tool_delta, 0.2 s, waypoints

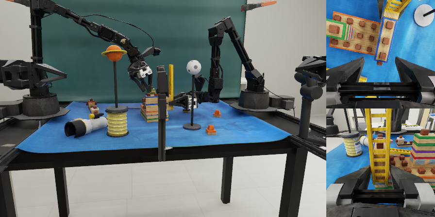R 32 190 968, -97 1 -25, -25 1 97, 31. L -69 132 948, 39 91 10, 45 -10 -89, 56. Camera 274, 0 22 98, 100 0 0

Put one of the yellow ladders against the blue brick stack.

R500500500500500500489 L493501475500493480501
